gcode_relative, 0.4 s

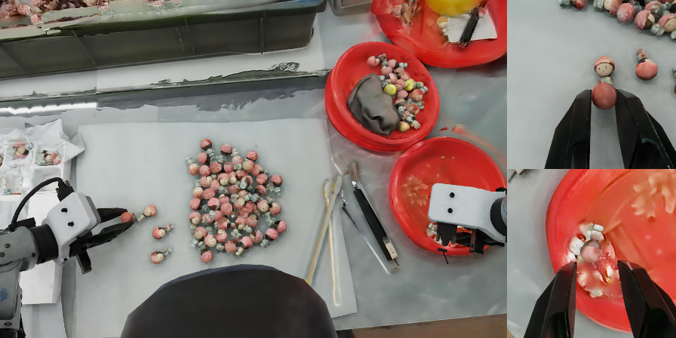R 153 -315 44, 8 14 -99, 90 -43 1, 28. L 251 168 29, 26 -77 -58, -95 -32 0, 16. Camera 98 -4 675, 29 -5 -95, -17 -99 0

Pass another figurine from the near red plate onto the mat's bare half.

T1 G91 G1 X1.5 Y2.8 Z-5.7 A0.0 B0.2 C0.0 S28.1
T2 G91 G1 X0.0 Y0.0 Z0.0 A0.0 B0.0 C0.0 S0.0
